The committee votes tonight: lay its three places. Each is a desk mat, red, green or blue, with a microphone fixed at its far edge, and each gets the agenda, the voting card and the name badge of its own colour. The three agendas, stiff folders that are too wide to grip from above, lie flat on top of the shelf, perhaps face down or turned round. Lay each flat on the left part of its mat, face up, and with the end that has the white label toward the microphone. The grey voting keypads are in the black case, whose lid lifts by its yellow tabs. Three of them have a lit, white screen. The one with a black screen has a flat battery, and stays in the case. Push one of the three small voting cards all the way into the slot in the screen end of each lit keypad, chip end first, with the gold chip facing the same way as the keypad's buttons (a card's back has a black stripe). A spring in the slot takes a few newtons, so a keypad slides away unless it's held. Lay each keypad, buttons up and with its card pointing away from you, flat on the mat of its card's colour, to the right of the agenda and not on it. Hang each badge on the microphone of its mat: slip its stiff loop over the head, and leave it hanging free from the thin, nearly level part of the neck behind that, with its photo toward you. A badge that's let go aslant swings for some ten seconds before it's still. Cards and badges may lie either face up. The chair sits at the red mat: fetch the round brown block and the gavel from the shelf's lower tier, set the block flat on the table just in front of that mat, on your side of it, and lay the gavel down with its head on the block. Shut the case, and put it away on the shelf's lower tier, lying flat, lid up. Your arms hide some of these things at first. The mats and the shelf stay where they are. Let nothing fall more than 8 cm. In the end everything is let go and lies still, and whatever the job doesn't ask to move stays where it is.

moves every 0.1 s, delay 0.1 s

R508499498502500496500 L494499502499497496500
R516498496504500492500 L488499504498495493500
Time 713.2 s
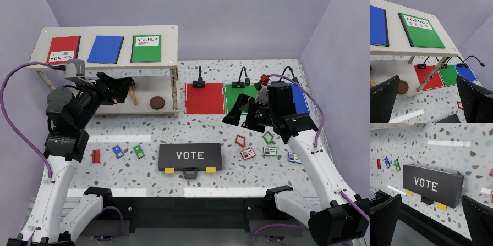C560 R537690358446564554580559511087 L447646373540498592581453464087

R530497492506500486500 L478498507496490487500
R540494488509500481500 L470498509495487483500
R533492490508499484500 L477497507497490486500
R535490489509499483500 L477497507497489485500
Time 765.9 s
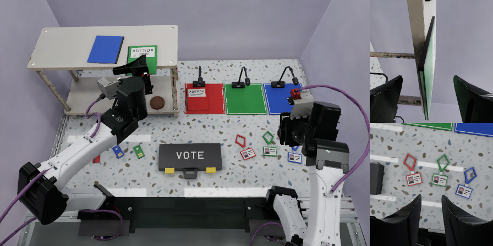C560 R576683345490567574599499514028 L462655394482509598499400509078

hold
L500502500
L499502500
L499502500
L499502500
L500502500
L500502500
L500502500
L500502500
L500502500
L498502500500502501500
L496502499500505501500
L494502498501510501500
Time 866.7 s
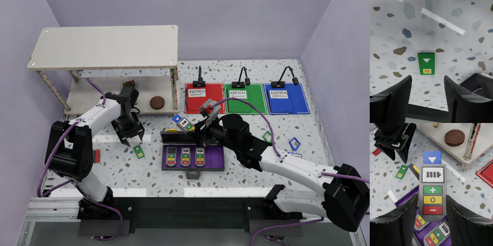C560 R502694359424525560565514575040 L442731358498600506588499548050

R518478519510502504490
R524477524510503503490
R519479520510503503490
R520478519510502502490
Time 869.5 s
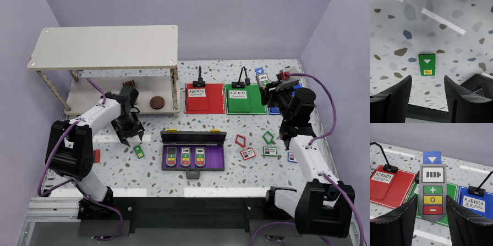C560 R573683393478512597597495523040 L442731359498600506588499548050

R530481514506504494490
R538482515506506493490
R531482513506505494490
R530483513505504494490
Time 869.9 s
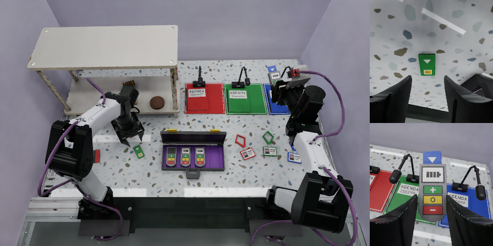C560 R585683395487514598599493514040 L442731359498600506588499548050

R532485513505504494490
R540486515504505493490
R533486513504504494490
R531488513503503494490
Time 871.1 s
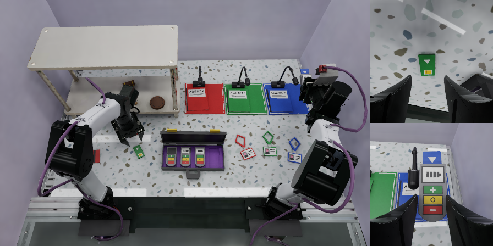C560 R617694399509525596599490493040 L442731359498600506588499548050

R522507516499498497490
R526514518497498498490
R521511515498498498490
R517515515498497499490
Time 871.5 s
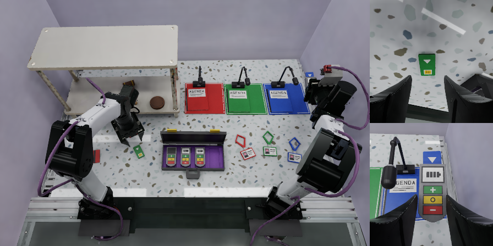C560 R624702402511531595599491491040 L442731359498600506588499548050

R511518517497496499490
R511525521496495500490
R509518518497495500490
R503520517497494501490
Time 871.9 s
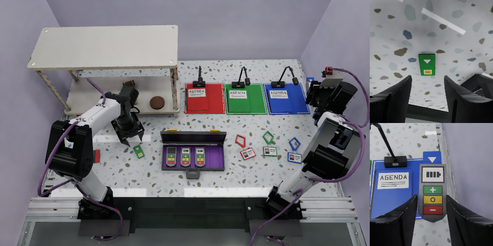C560 R627712404510538592599494492040 L442731359498600506588499548050

R499518518498493501490
R498519519497493501490
R497522518497493501490
R497513514498494501490
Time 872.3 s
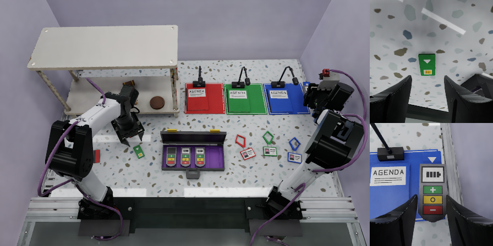C560 R628721407508543590600497493040 L442731359498600506588499548050

R495507514500493500490
R493503514500493500490
R491503515500492500490
R491505514500493500490
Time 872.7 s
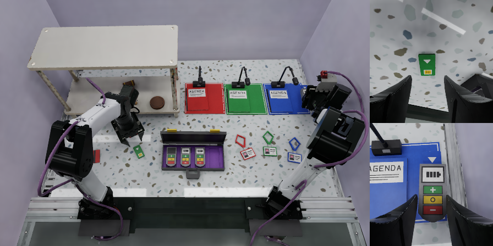C560 R629725408506546589600498494040 L442731359498600506588499548050

R489505513500493500490
R489505512500493500490
R490504513500493500490
R491503513500493500490
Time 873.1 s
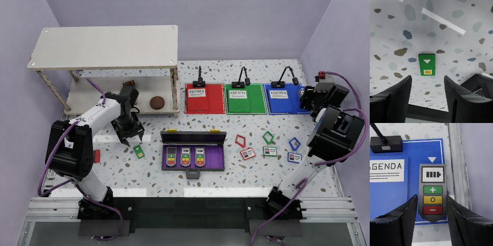C560 R628728408504548588600500495040 L442731359498600506588499548050

R492500513501493500490
R492498511502493500490
R491496511502493500490
R492495510502494499490
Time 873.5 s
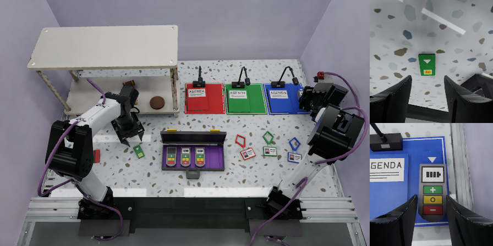C560 R627729409503548588600500496040 L442731359498600506588499548050

R492495510502494499490
R493496510502494499490
R493496509502495499490
R495498506501496500490
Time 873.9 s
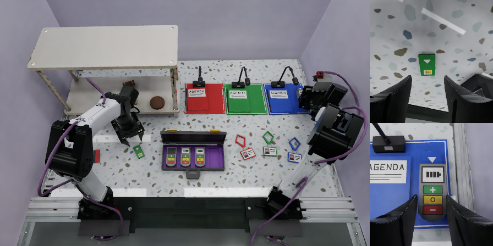C560 R626728411501547588600500499040 L442731359498600506588499548050

R497499502
hold
hold
hold
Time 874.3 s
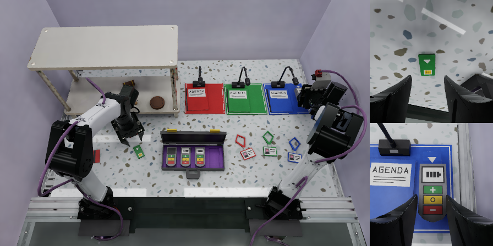C560 R625728412498546589600500502040 L442731359498600506588499548050

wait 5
R502506500
R503511500
R503513500
R503512501
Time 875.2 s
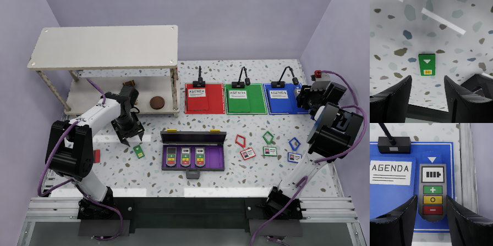C560 R625731411498548587600501502040 L442731359498600506588499548050

R504508501503501498490
R504506501504501498490
R504507501503501498490
R502508498
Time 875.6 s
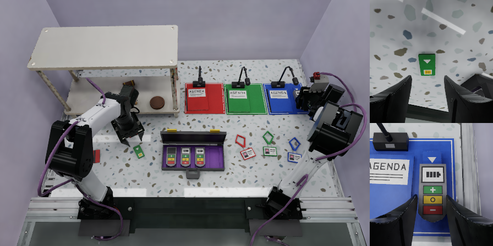C560 R626733413498547588600500502040 L442731359498600506588499548050

R502511496
R501511496
R501510496
R500510495
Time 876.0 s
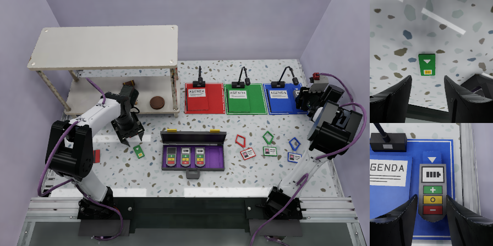C560 R626734413498547588600500502040 L442731359498600506588499548050

R500507495
R500506495
R500506495
R500506495
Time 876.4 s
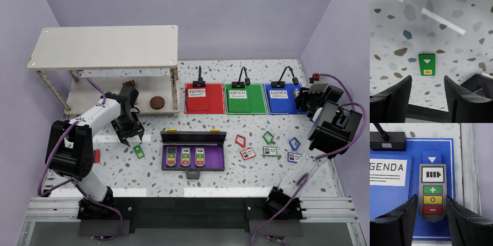C560 R626735413498546589600500502040 L442731359498600506588499548050

R501505495
R502503497
R502501499
hold
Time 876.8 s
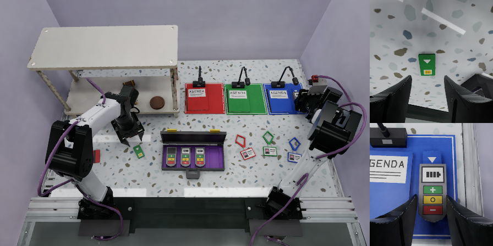C560 R625736412498546589600500502040 L442731359498600506588499548050

hold
hold
R501501499500500500514
R501501499500500500513
R500501499500500500512
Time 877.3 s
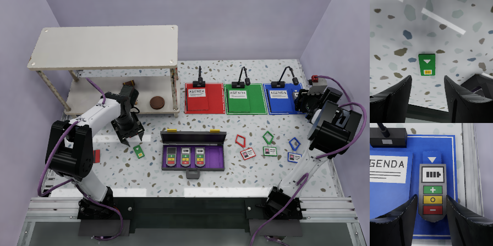C560 R625736412499546589600499502050 L442731359498600506588499548050

R500502499
R499503498
R499503498
R499502498
R499495499
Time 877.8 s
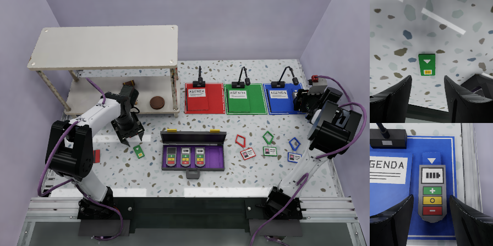C560 R625736412499546589600499502051 L442731359498600506588499548050

R500488499
R500475495
R499462492
R494450481497503500500
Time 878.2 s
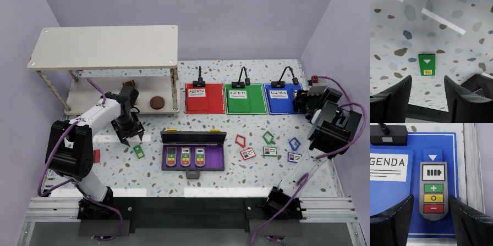C560 R625736411498548588600501501051 L442731359498600506588499548050

R488443472496505499500
R479454463493507499500
R474473457489508501500
R468490456486509502500
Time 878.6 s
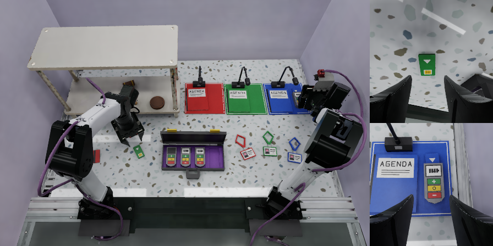C560 R623719402505548587600497496051 L442731359498600506588499548050

R473501468488507503500
R472501468489506503500
R472498468490506502500
R467496463490507501500
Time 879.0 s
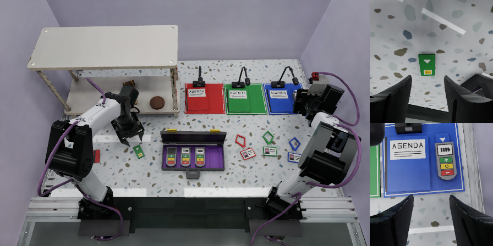C560 R615720393508558581600499491051 L442731359498600506588499548050

R472493472493505501500
R472494472494505500500
R472499471493505501500
R465504465492505501500
